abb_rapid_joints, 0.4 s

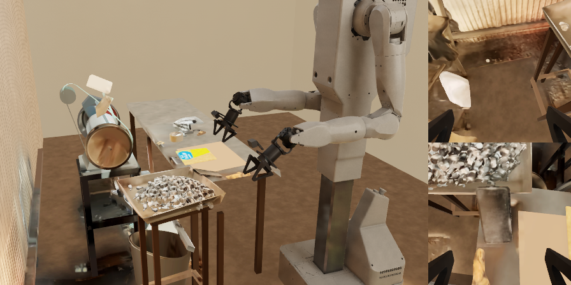R joints 5 7 -8 98 40 -54 34, 546 -238 223, 53 2 -85, 16 -98 8, 89. L joints -6 8 0 -95 0 38 0, 596 281 243, 78 7 -62, -2 -99 -13, 89. Torso joints -40. Base. Camera 1189 1664 922, -29 -89 -34, -95 31 0
T_ROB_R: MoveAbsJ [4.6,7.1,-8.5,98.2,39.6,-54.4,34.2], vmax, fine, tool0;
T_ROB_R: g_MoveTo 89.2;
T_ROB_L: MoveAbsJ [-5.8,7.7,-0.3,-94.8,-0.2,37.6,0.0], vmax, fine, tool0;
T_ROB_L: g_MoveTo 88.9;
Set_torso [-40.0];
Set_base [0.0,0.0,0.0];

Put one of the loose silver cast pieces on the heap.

Set_base [18.9,5.4,0.0];
